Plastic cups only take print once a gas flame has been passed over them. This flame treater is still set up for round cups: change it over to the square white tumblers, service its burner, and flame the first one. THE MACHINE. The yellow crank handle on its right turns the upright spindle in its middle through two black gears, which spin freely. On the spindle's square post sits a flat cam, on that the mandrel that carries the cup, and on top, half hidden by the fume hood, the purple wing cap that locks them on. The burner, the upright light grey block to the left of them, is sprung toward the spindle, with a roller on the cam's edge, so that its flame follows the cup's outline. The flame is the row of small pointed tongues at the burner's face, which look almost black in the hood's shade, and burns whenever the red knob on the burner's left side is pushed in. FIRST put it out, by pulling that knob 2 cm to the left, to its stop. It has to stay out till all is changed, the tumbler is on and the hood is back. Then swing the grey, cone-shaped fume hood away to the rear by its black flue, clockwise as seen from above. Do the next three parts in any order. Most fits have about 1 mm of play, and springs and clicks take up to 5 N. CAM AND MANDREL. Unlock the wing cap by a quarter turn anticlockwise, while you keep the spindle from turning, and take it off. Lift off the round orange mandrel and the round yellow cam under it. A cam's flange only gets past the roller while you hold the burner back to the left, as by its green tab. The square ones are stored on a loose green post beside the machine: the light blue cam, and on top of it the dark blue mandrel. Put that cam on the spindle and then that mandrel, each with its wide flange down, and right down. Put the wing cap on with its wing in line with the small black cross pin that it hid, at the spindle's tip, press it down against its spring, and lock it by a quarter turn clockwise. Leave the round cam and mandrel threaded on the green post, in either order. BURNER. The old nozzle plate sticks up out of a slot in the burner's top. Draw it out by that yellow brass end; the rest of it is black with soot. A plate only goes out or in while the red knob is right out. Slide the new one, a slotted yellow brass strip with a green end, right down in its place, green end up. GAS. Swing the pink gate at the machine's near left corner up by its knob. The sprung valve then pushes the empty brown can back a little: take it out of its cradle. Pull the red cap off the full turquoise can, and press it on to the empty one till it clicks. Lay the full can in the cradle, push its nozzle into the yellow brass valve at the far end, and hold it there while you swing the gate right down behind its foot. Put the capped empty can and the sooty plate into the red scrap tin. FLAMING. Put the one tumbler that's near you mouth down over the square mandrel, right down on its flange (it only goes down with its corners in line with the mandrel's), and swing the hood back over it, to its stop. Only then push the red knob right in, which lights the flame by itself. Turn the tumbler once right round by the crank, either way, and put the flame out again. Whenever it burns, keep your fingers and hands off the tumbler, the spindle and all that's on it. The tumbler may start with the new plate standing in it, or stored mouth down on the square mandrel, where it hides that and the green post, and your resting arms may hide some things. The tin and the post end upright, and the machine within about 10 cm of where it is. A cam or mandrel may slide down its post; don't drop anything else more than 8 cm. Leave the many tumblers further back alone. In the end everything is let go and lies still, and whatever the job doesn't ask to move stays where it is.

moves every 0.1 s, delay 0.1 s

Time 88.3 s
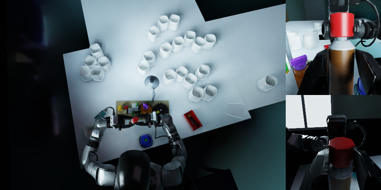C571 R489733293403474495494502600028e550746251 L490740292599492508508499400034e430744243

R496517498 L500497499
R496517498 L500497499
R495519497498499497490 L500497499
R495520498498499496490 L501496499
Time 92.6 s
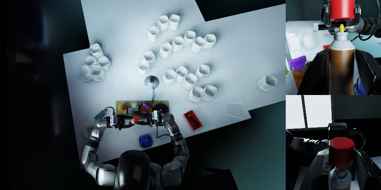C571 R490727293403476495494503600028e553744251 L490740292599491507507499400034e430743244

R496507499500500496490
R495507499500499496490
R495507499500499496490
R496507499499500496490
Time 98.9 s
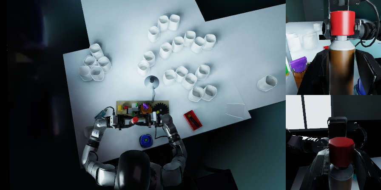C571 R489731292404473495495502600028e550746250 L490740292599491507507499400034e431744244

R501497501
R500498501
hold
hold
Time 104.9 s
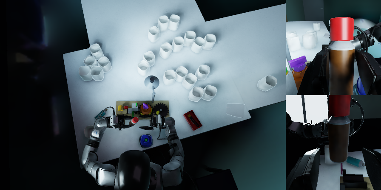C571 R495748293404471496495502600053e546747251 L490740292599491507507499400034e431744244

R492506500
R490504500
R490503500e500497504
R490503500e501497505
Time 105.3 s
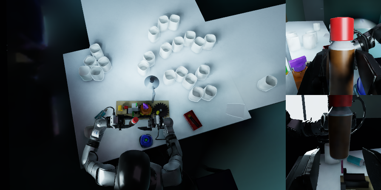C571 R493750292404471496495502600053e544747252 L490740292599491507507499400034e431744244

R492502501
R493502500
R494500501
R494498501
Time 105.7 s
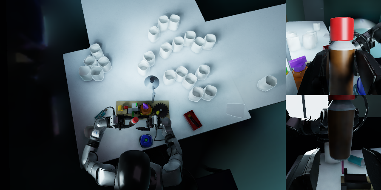C571 R490751292404472496495502600053e544747253 L490740292599491507507499400034e431744244

R494497500
R493497500
R493498499
R493499499
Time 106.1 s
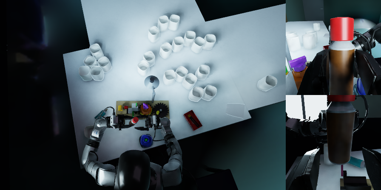C571 R489750292404471496495502600053e543747253 L490740292599491507507499400034e431744244

R493498499
R493499499
R493499499
R493498499
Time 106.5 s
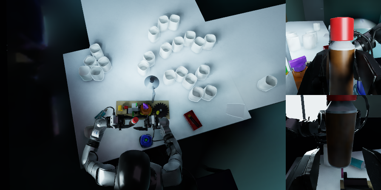C571 R487750292404471496495502600053e543747253 L490740292599491507507499400034e431744244

R493498499e503497503
R495499499e503497504
R497498500501500500460
R499499501501501500460
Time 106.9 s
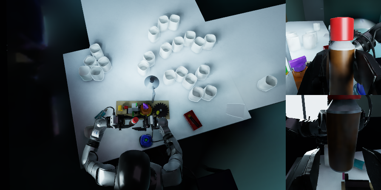C571 R485750292404472495495502600040e543746253 L490740292599491507507499400034e431744244

R500499501501500500460
R500499500501500500468
R500499501501500500468
R500499501501500500468
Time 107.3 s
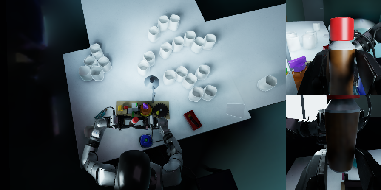C571 R485750292404472496495502600034e543746253 L490740292599491507506499400034e431744244

hold
hold
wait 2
L499500500500500500520
L499500500500500500520
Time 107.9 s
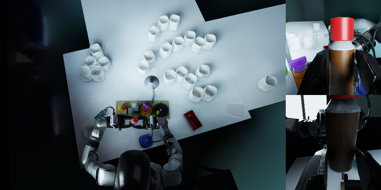C571 R485750292404472496495501600034e543746254 L490740292599491507507499400035e431744244

L500500500500500500517
hold
hold
hold
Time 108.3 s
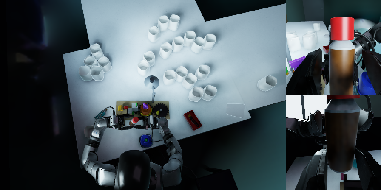C571 R485750292404472496495501600034e543746254 L490740292599491507507499400052e430743243

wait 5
L488502499
L476504498
L461511503497497507500
L452516508495493513500
R504492497 L454522514492489521500
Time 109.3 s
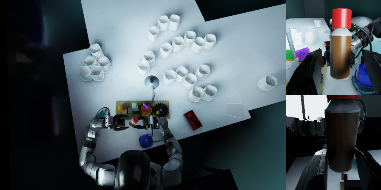C571 R485750292404472496495501600034e544746253 L481743292600496509509497400052e428741242

R509485494 L460525518489486525500
R520484491497502495490 L464528521488485528500
R528489491492505490490 L465529521487484529500
R540499494487508483490 L465530521487484529500
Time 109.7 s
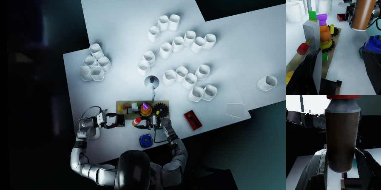C571 R491747291403478499498503600034e552744250 L467751298593527523526490404052e422733241

R545505497484510479490 L463532520486484530500
R552510501483513475490 L462531520487484530500
R553511502483514475490 L459533519486483531500
R554511503483515475490 L458533517486482531500
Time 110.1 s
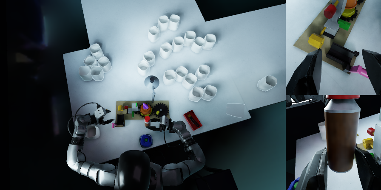C571 R511751291402515515517520596034e571730242 L454761306570564531549489413052e421726246

R556512504483515474490 L457532517486482531500
R558513504483515474490 L462528514488485527500
R560513505483516473490 L467526510489487523500
R561514504483517473490 L469521508491488520500
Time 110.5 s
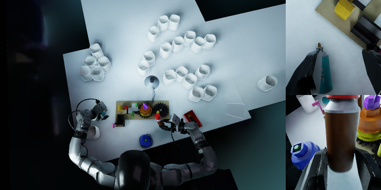C571 R531757292417551523541528587034e577716239 L443769312542586529565494424052e424724253

R563514505484517472490e502480501 L471518509492489518500
R565516504483517471490e500488505 L478511505495493513500
R568517504483517470490 L484506502498496508500
R570515503483517469490 L490502500499498504500
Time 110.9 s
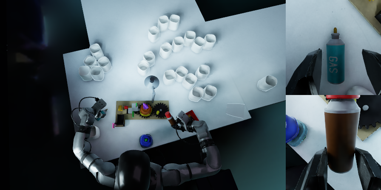C571 R548761293439576523561526575034e578710240 L438774314528593526571498430052e427724258

R573518498481518469490 L493500501
R574521495480519469490 L494499501
R574519495481519469490 L496498501
R567516493483517472490 L497499501
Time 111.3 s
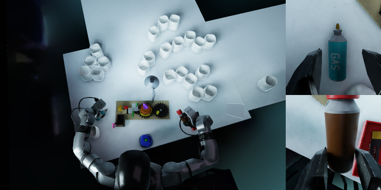C571 R568767296473595514579514560034e575710248 L437774313526593525572499430052e427723258

R561512492485515475490 L497499501
R542506492491510484490 L498499501
R527501493496507490490
R515499494499504495490
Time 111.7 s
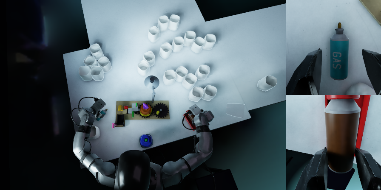C571 R583771296497600502587501549034e571712255 L436774314525593526572500431052e427723258

R511498496500503497490
R510498496500503497490
R510498496500503498490
R508498497500502498490
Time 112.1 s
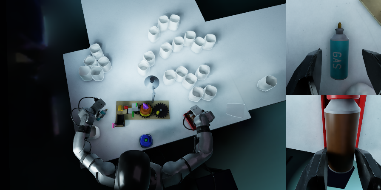C571 R584771295499600502588500548034e571712255 L436774314525593526572500431052e427723258

R505499499
R502499500
hold
hold
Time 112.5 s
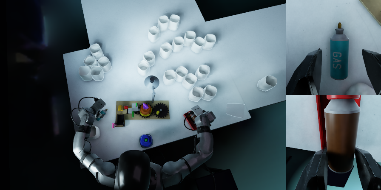C571 R585771295500600502588499547034e571713255 L436774314525593526572500431052e427723258

hold
R500509500
R500517499
R500521500
R497520502
R498520502
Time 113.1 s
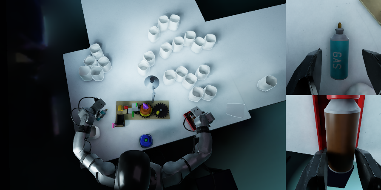C571 R586776294501600501588499547034e571715255 L436774314525593526572500431052e427723258

R499520501
R499513501
R500505501
hold
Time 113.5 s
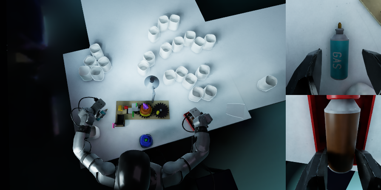C571 R585782294500600502589499546034e569718256 L436774314525593526572500431052e427723258

R498502500
R498502500
R498501500
R498501501
R498501500
hold
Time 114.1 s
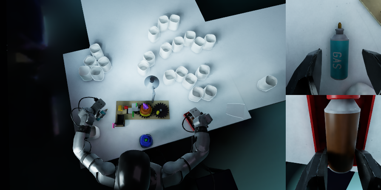C571 R585782294500600502589499547034e569718256 L436774314525593526572500431052e427723258

hold
hold
hold
R501500500500501500514
R501500500500501500510
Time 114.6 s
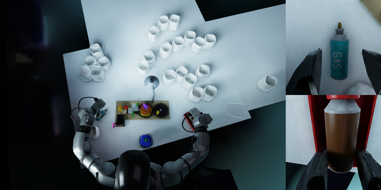C571 R585782294500600502588499547034e569718256 L436774314525593526572500431052e427723258

R501500500500501500507
hold
hold
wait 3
R499491500
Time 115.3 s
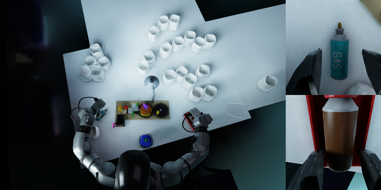C571 R585782294500600502589499546043e569718256 L436774314525593526572500431052e427723258

R499482500
R498475500
R498474499
R498472498
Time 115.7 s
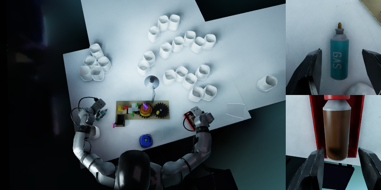C571 R586776295501600503589498546043e570715255 L436774314525593526572500431052e427723258

R499470498
R498481498
R500493498
hold
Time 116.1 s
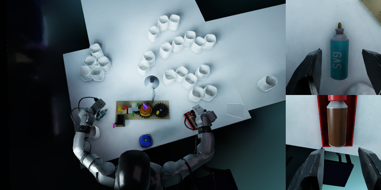C571 R585767295500600502589499546043e572710254 L436774314525593526572500431052e427723258

R502500499
hold
L500506500
L501512500
L502517501
